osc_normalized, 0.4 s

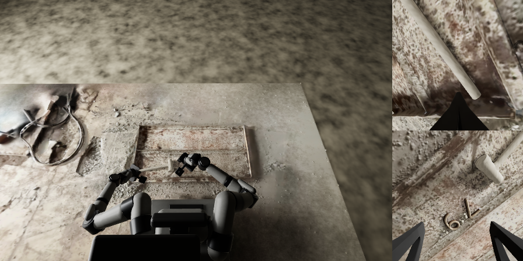R 404 18 209, 11 21 -97, 56 79 23, 70. L 390 345 93, 40 -27 -88, -77 42 -48, 0. Camera -84 -49 1464, 51 0 -86, 2 -100 1

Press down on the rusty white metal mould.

[0.105, 0.408, -0.258, 0.151, 0.005, -0.404, -0.44, 0.012, 0.055, -0.292, -0.137, -0.067, 0.280, 1.00]
